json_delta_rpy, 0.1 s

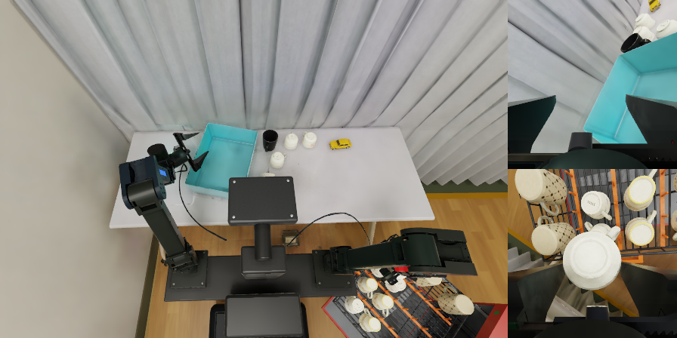R -8 -521 37, 5 -28 -96, -49 83 -27, 64. L 449 231 205, 69 -71 -16, -53 -34 -78, 84. Camera -84 23 993, 47 0 -88, 0 -100 0

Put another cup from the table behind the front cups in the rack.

{"right": {"position": {"x": -12.7, "y": -6.1, "z": -4.7}, "rotation": {"roll": 0.2, "pitch": 1.5, "yaw": 0.6}, "grip": 0.28}}
